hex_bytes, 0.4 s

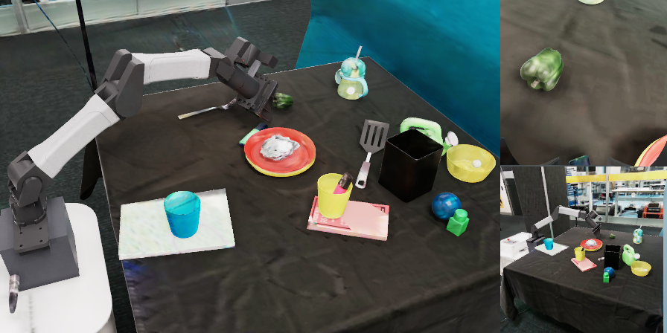R 36 763 1219, 62 70 37, 61 -13 -78, 49. Camera 805, 0 61 79, 100 0 0

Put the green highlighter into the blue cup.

80F8067FB7F78137FC551
